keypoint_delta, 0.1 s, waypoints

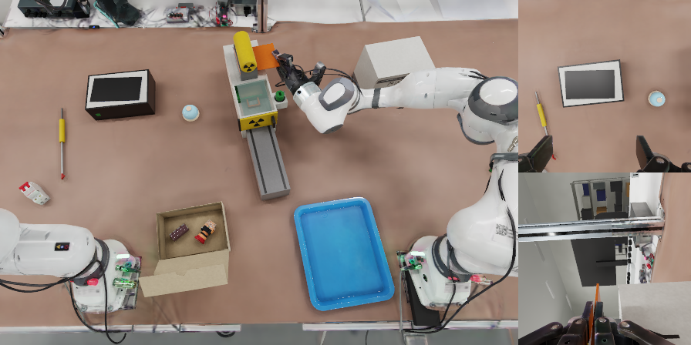R 46 876 779, -54 -4 84, -4 100 1, 3. L -497 592 673, -2 100 6, 100 2 1, 84. Camera 1053, -1 94 35, 100 1 0

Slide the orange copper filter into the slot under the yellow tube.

R492500498496505498496496498
